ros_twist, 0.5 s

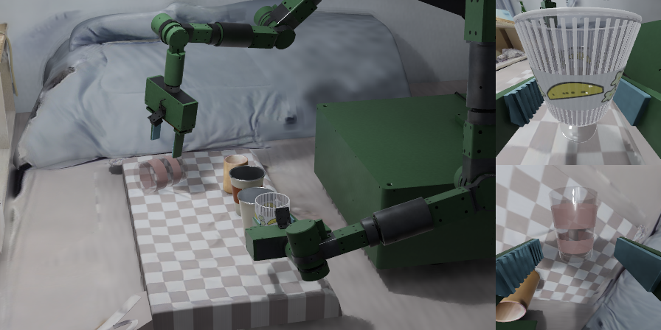R 646 -215 120, 12 -15 -98, 47 -86 19, 86. L 471 206 104, 3 -98 -19, -100 -4 1, 68. Base. Camera 813 1657 912, -18 -89 -41, -98 20 0

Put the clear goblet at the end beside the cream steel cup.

right_twist: {linear: {x: 0.000, y: 0.000, z: 0.000}, angular: {x: 0.00, y: 0.00, z: 0.00}}
right_gripper: {position: 0.086}
left_twist: {linear: {x: 0.001, y: 0.000, z: -0.016}, angular: {x: -0.01, y: 0.00, z: 0.00}}
left_gripper: {position: 0.027}
cmd_vel: {linear: {x: 0.000, y: 0.000}, angular: {z: 0.000}}
